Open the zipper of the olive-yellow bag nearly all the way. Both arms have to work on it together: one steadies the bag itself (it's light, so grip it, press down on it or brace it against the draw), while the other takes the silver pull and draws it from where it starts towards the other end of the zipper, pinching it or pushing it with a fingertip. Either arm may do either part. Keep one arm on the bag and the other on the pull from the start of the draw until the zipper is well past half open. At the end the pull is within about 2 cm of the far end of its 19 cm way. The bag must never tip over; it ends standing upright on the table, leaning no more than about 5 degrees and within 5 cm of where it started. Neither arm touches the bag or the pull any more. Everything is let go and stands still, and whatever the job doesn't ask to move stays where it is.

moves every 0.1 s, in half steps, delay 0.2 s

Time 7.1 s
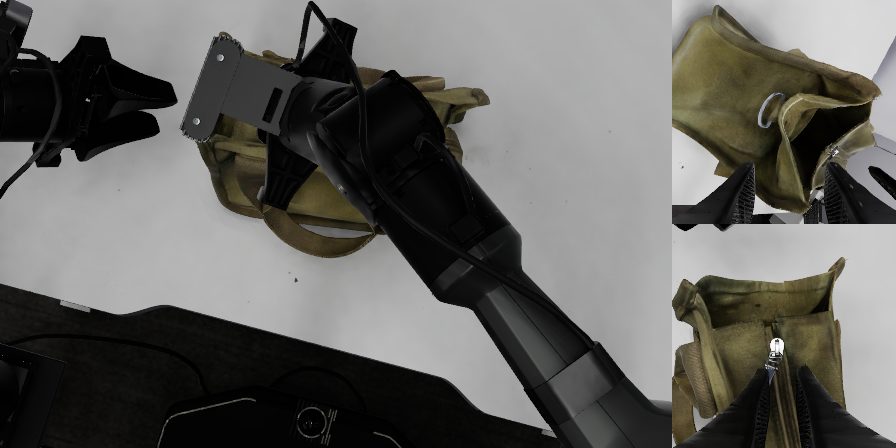C578 R493658306469586541537471588013 L468664307578560518551423537037

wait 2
R490508507496500495500 L519518501486496496500
R482516511493502490500 L534532503476492490500
R485518506490502488500 L534530503476490490500
R492524500488502489500 L534526503478490490500
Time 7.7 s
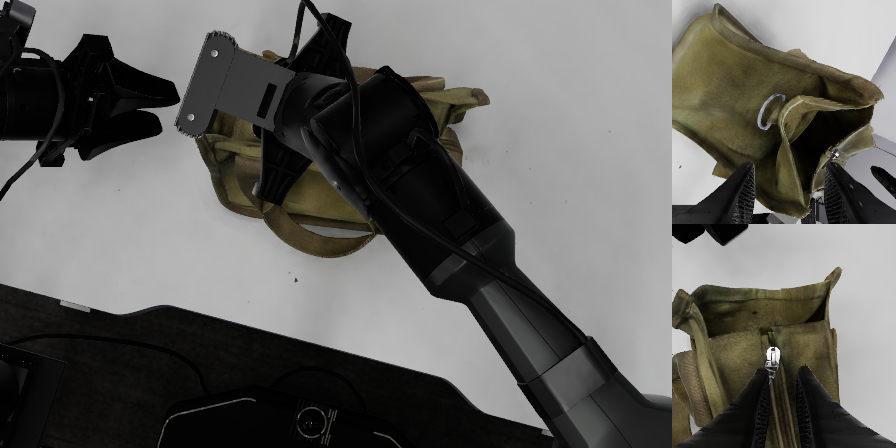C578 R492658308469585542537470588013 L469665308579560517550423540037

R496524499489504491500 L534520501480490489500
R498522501489504491500 L532520501481492491500
R499518498492504492500 L527516501483492492500
R501516498492502492500 L523514500486494494500
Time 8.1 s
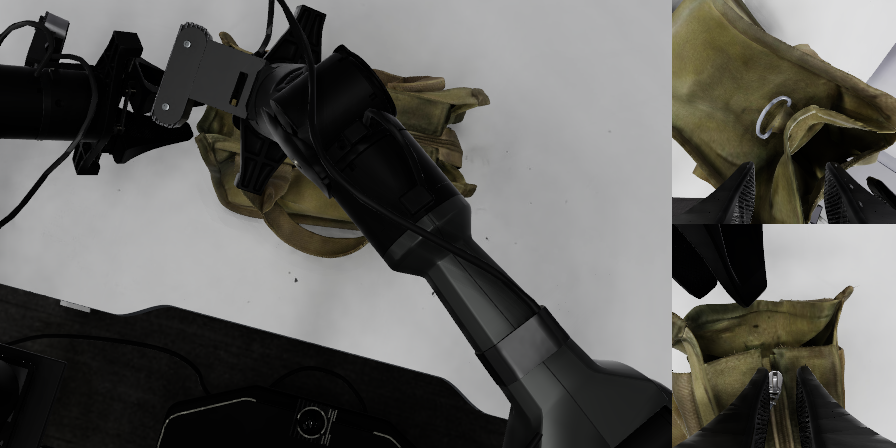C578 R489661309473588538535472589013 L475669308581557514543426552037

R503514495492502494500 L520510498488496495500
R505514495492502494500 L518510497488496495500
R505514495494502493500 L518510497488496495500
R505514495494502493500 L518510499488496495500
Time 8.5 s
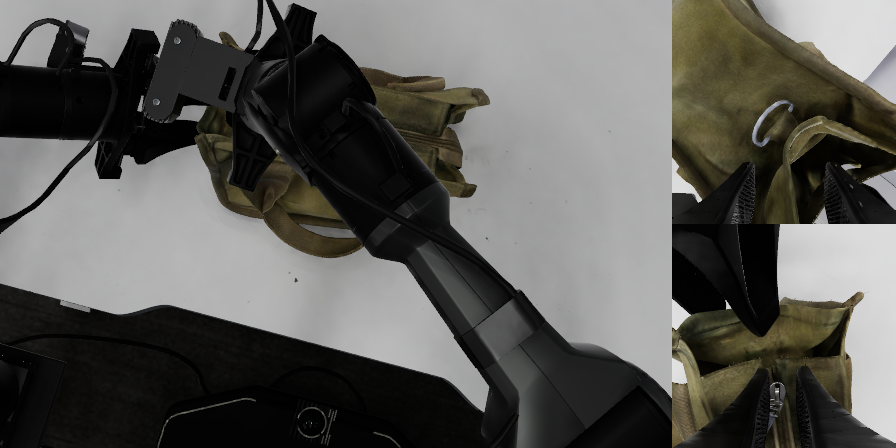C578 R488663310476590536534473590013 L478672309583555513538428558037

R505510495495502495500 L514508498491498496500
R507508494495504495500 L510504497
R507508494495504497500 L505500496
R507508494495502497500 L505498496
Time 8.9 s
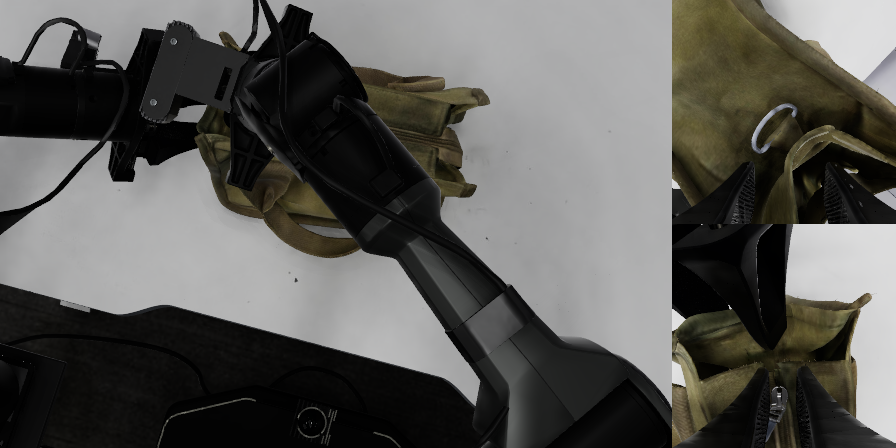C578 R488664310477591535534473590013 L480673309584553512535431563037

R507508494495502497500 L503498497
R507508494495502497500 L503498497
R507506494 L503498497
R505506495
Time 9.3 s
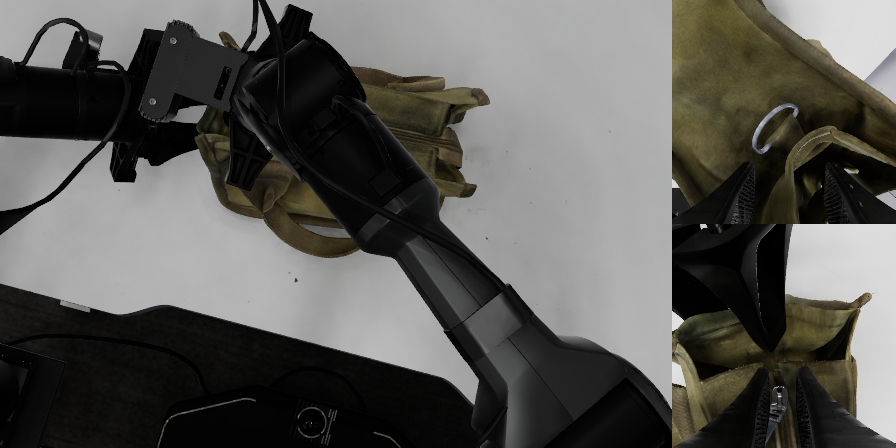C578 R488664310478591535534473590013 L481673309584553511535431563037

R503504497
R502504499
R502504499
hold
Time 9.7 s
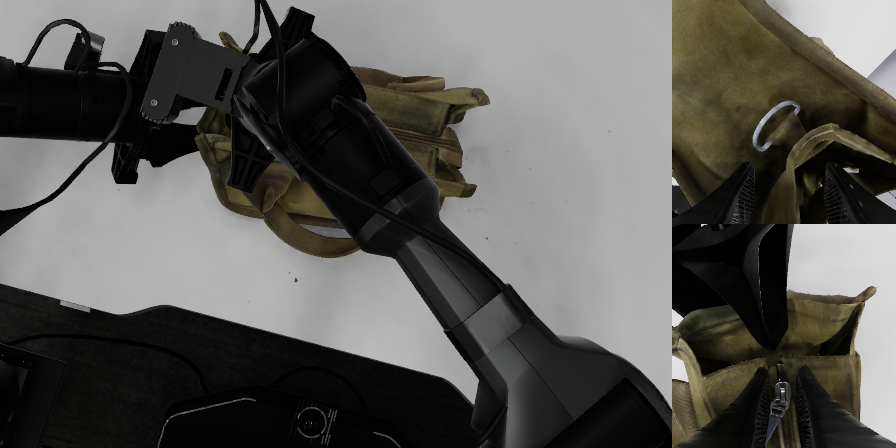C578 R488665310479592534535474590013 L481673309584553511535432564037

hold
R500502500500500500487 L500500500502500499464
R500502500500500500487 L500500500502500499464
L500500500502500499479
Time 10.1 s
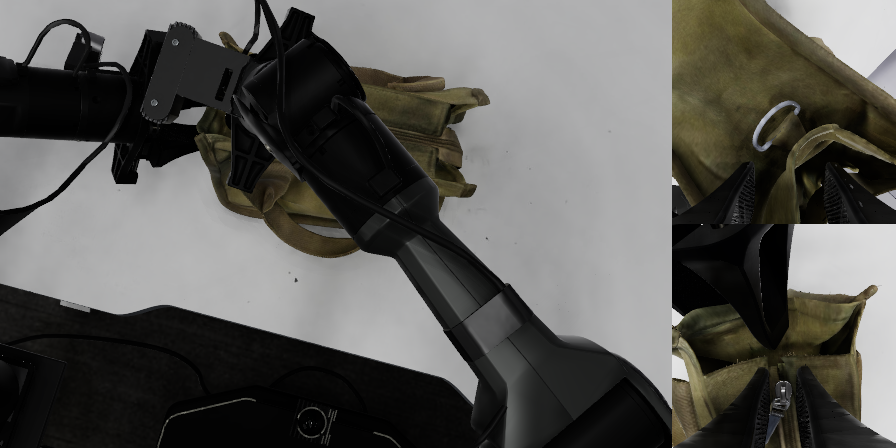C578 R488665309479592534535475590009 L481673309584553511535432564029

R499504498 L501498502500500500486
L500498500500500500487
L500498500500500500488
hold
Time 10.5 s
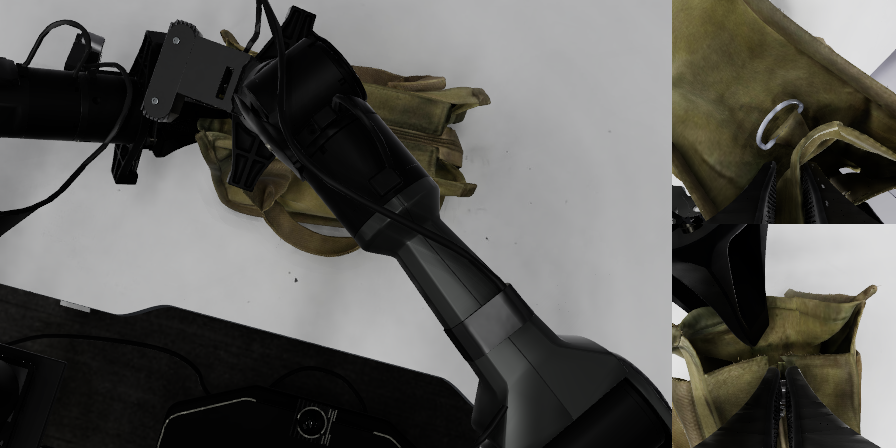C578 R488665310479592534535474590002 L481674309584553511535432564013

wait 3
R512504497499500498509
R524504495497500497500
R546508493496498493500
R563510488493498490500
R575510487492498488500
R577510486492498488500
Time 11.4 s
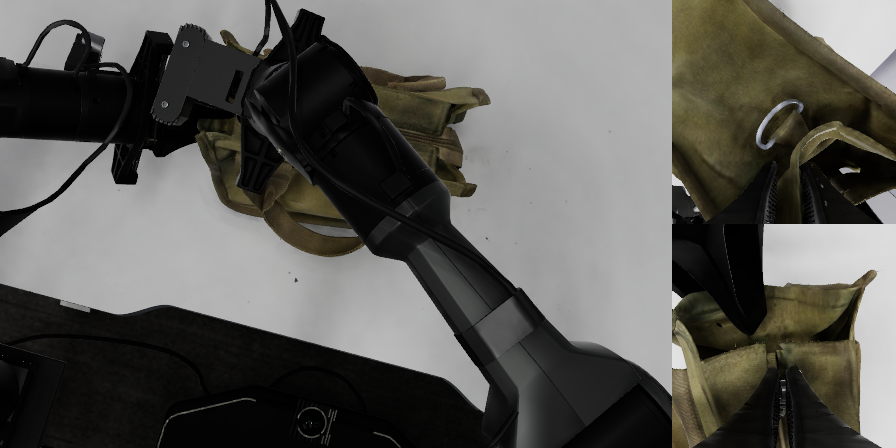C578 R491665309480592534535474590003 L481674309584553511535432564013

R580510488495498489500
R580508488495498489500
R580510488495498491500
R578510488496498493500
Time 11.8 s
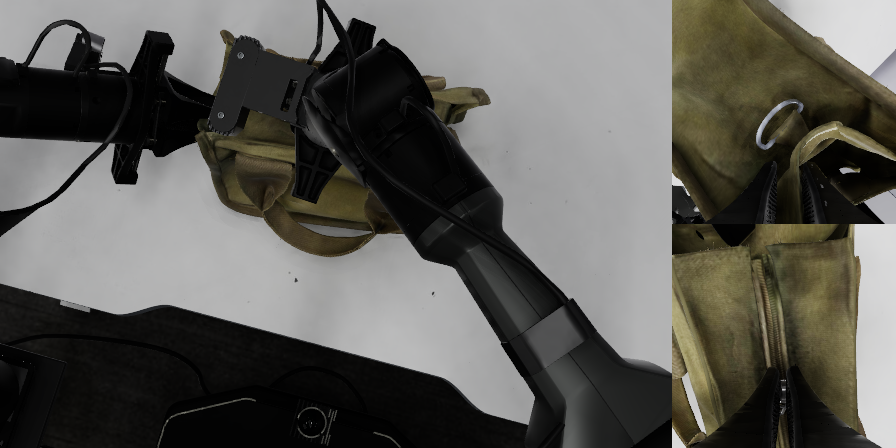C578 R503667307485594531532475591003 L481674309584554511536432564013

R587514490496500495500
R593518492496502493500 L497500503
R588516496495502491500 L495500505
R593516497494504487500 L494500508
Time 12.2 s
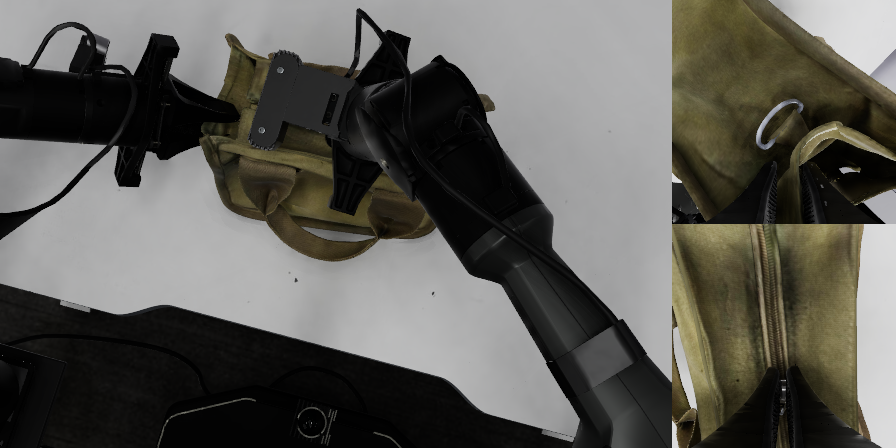C578 R509668305481593531530475592003 L482674308584554509536432563013

R595516496494506485500 L492500508
R599518497494508485500 L490500509
R601518498493508483500 L489500512
R601518498493508481500 L489500512
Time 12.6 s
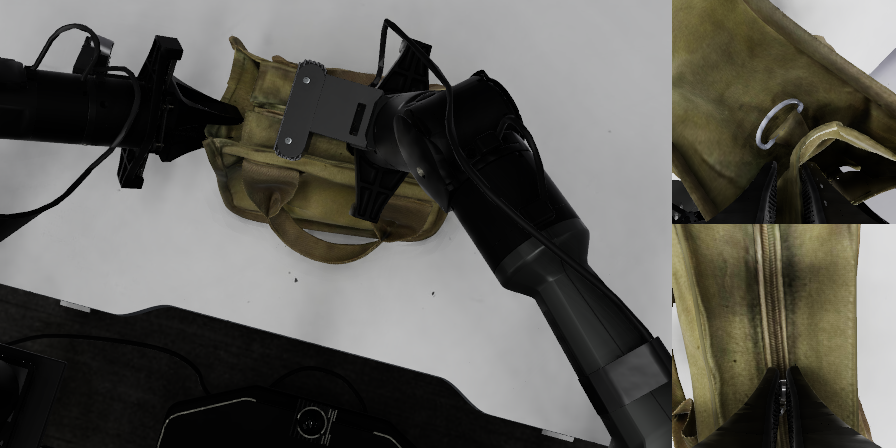C578 R512668304478592532529475592003 L483673307584553509537432563013

R602520500492508479500 L487500512
R604520500492510479500 L487502512502494499490
R606520499492510479500 L485502515502494499490
R608520499490510480500 L485502515502494499490
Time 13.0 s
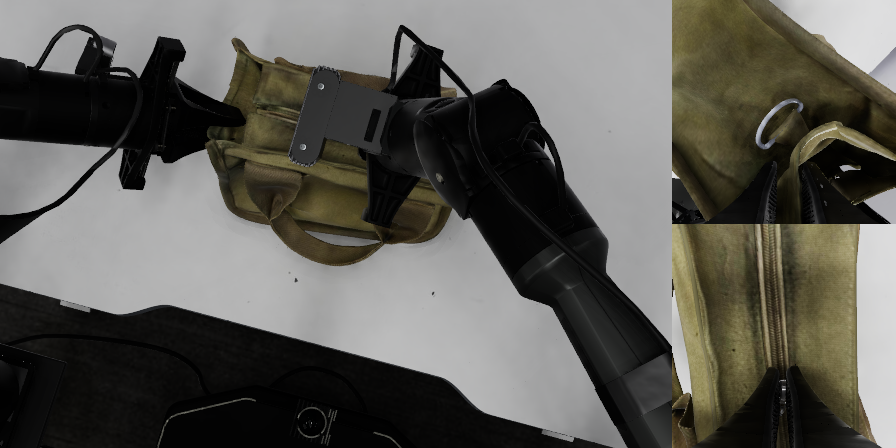C578 R514668303476592532529475592003 L483673307584553508537432563013

R604520502490510480500 L483502515502494499490
R602520502490512478500 L483502515502494501490
R600520501490512478500 L482502516502492501490
R598518501492512477500 L482502518502492501490
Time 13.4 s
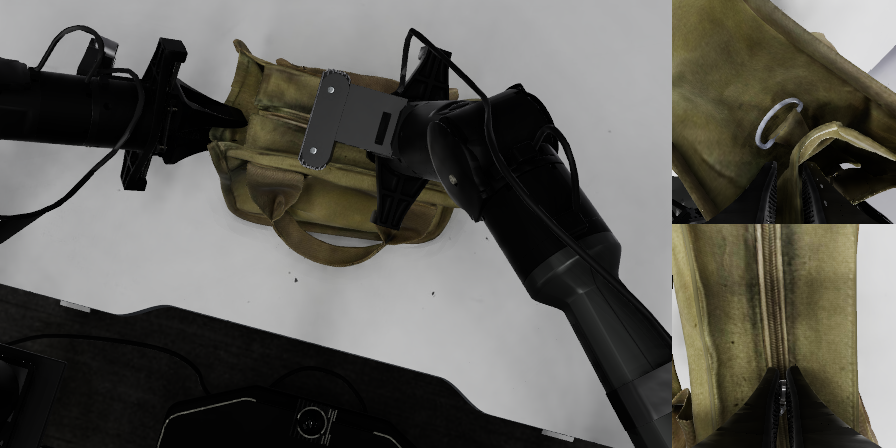C578 R515668303475591532528475593003 L484673306584553507537432563013

R598518501492512477500 L482504518502492501490
R596518502492512477500 L482502518502492501490
R596520502492512477500 L482502518502492501490
R594518502492512477500 L482504518502492501490
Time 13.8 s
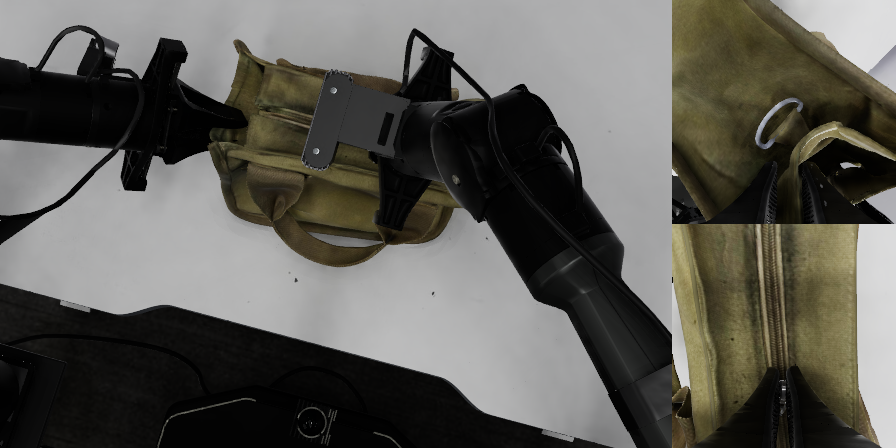C578 R516668302475591532528475593003 L484673306585553507537432563013

R594518502492512477500 L482502518502492501490
R594518502492512477500 L482504518502492501490
R592518503490512478500 L482504518502492501490
R571514507491512476500 L482502518502492501490
R548508509490512474500 L482504518502492501490
R550508509491512476500 L482504518502492501490
R534506511492512477500 L482502516502494501490
R522502510493510481500 L483504515502494501490
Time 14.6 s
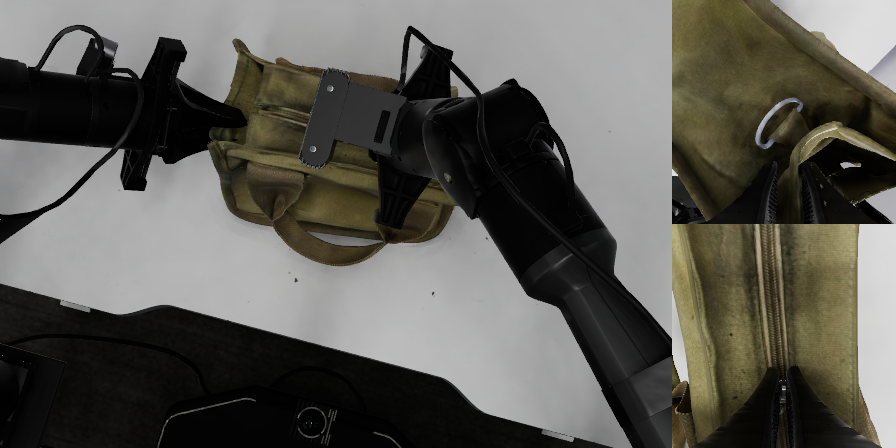C578 R516668303479593532528475593003 L483673306584553508537432564013

R513500511495510481500 L485502513502494501490
R508500508496508485500 L488502510
R509500504495506489500 L491502507
R507498502495506491500 L495502505
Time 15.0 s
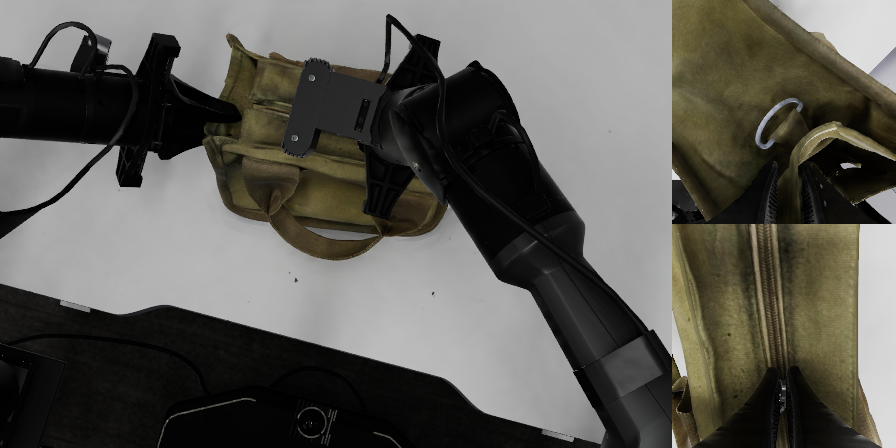C578 R515668304486594531528474592003 L482673308584553509536432564013

R504498501496506493500 L497502503
R501496502496504493500
R496494501496504493500
R494494502498504494500
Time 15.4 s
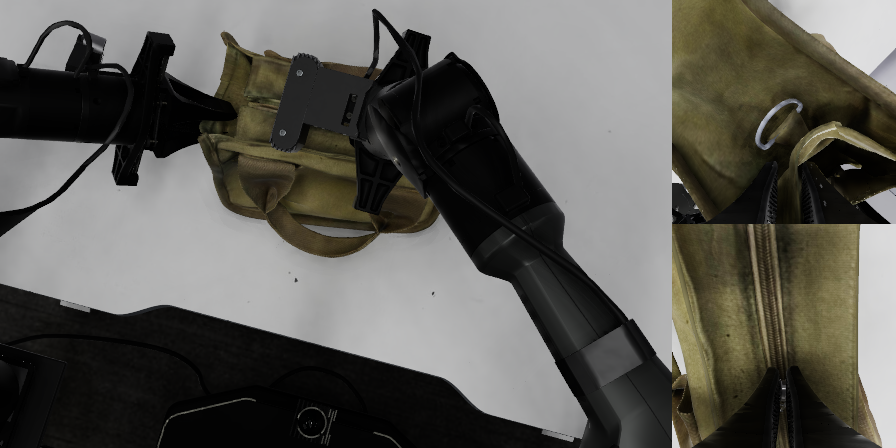C578 R514668305489595530528474592003 L481673308584553510535432564012

R492494502498504494500
R494494502
R494494502
R496494499
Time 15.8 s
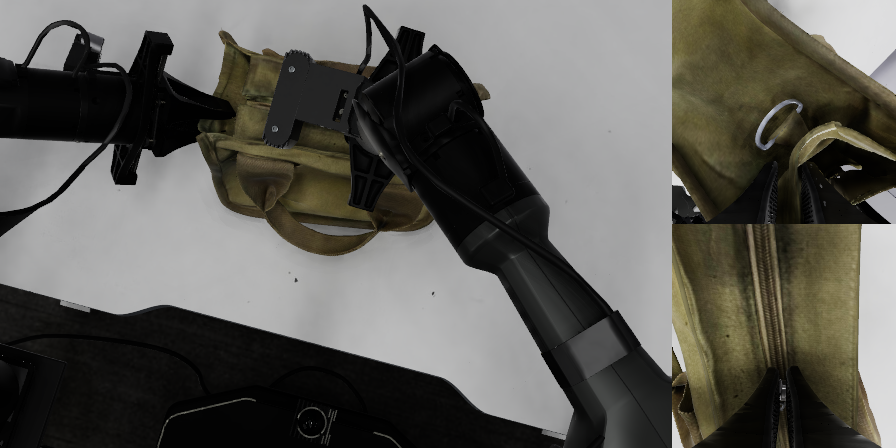C578 R514668305493595529528474592003 L481673308584554511535432564012

R494494502
R494494502
R494494502
R497494503501502502514
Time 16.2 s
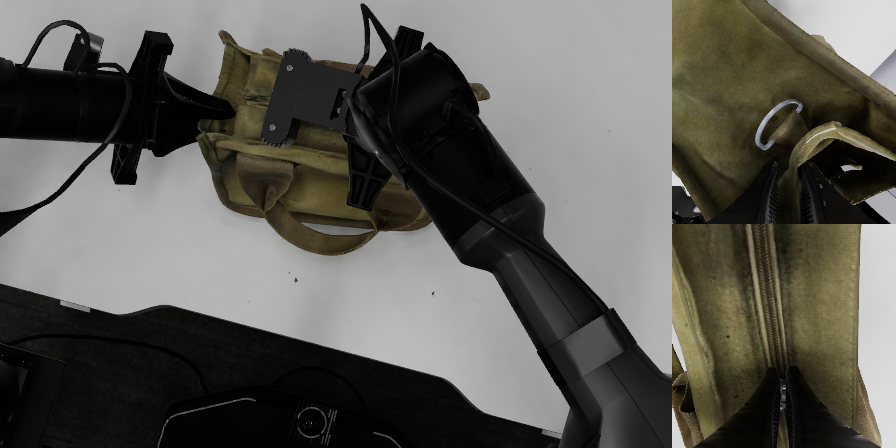C578 R513668305494596529529474592002 L481674309584554511535431564012

R501490504
R501490504502502501496
R501492504502500501491 L503500497
R501492504 L503500497
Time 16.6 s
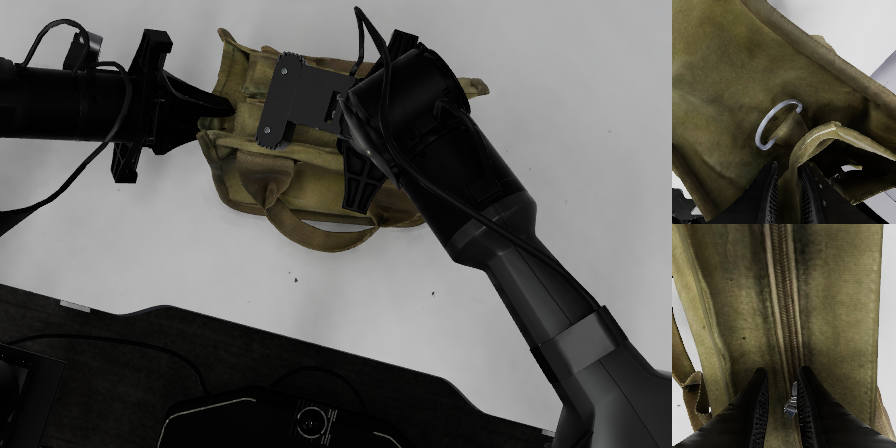C578 R513669305494596527529476593010 L481674309584554512535431564012

R500500500500500500505 L501500498
R500500500500500500505
R500500500500500500505
R500500500500500500505 L501500498
R505488505502496508505
R511474509502492514505
R511476509504494513505
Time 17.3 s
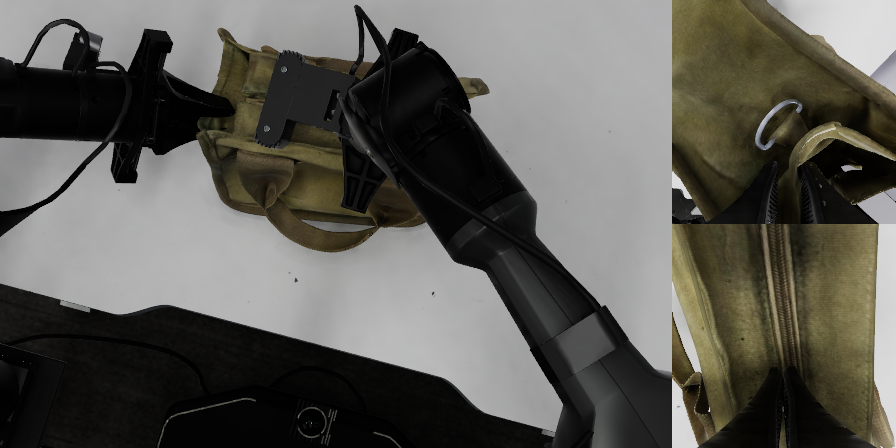C578 R513669305494596527529476593000 L481674309584554512535431564012

R506480507505496509505
R499486504506498507505
R499492502503498503505
R499492502503500503505
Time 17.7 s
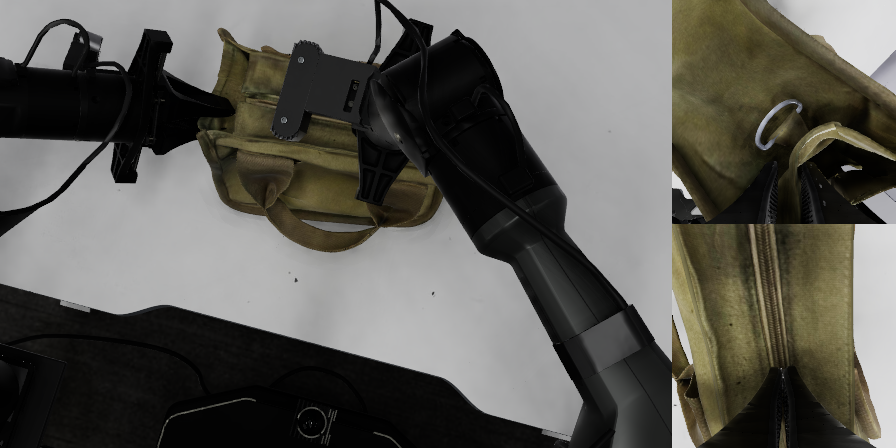C578 R514667306489596527528477593000 L481674309584554512535431564012

R499492502503500503505
R499494502503500503505
R501496502502500501505
R500498500500498500505
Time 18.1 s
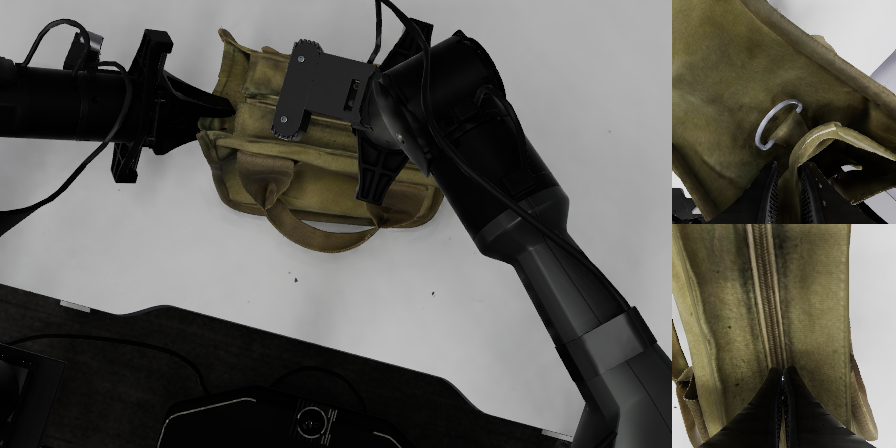C578 R514666306488595527528477593000 L481674309584554512535431564012

R500500500500500500505
R500500500500500500505
R500506500500500500512
R498510501500500500512
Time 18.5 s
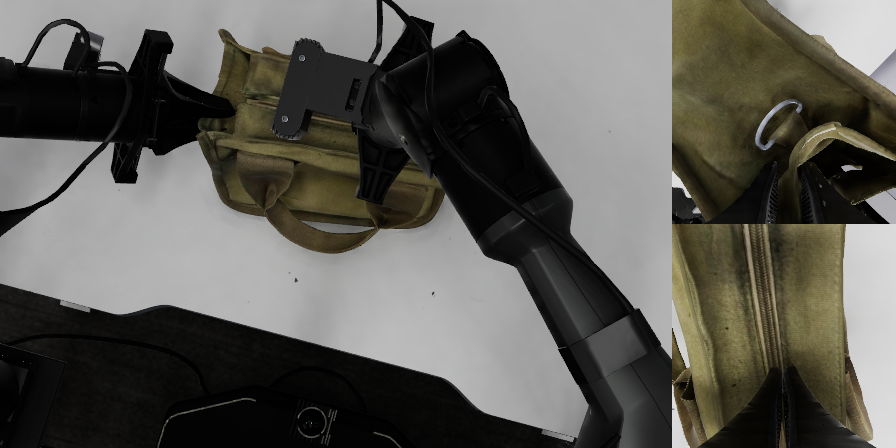C578 R514666306487595528528476593000 L481674309584554512535431564012

R498514501500500500506
R498516501
R498512501
R498508501
